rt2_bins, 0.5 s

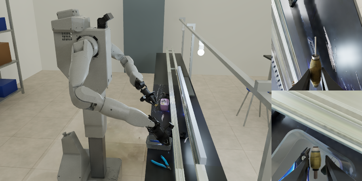R 581 -437 28, 53 26 -81, 44 -90 0, 29. L 504 9 107, 65 -42 -63, -55 31 -77, 18. Base. Head 0 57. Camera 491 -1790 880, -8 94 -34, 100 8 0

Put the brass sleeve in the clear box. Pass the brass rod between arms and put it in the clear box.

0 122 138 175 127 125 134 173 133 91 128 120 112 119 255 128 128 128 128 128
